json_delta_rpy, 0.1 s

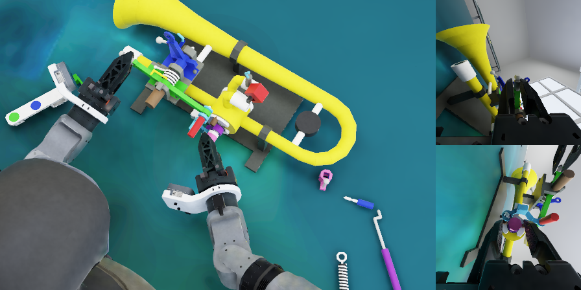R 311 -25 69, 80 57 -18, 5 24 97, 33. L 368 142 154, 96 -22 20, -24 -16 96, 10. Camera 6 -175 949, 33 14 -93, 40 -92 0

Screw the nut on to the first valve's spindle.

{"right": {"position": {"x": 0.0, "y": -0.7, "z": -0.1}, "rotation": {"roll": -4.2, "pitch": 0.5, "yaw": 0.1}, "grip": 0.41}, "left": {"grip": 0.03}}
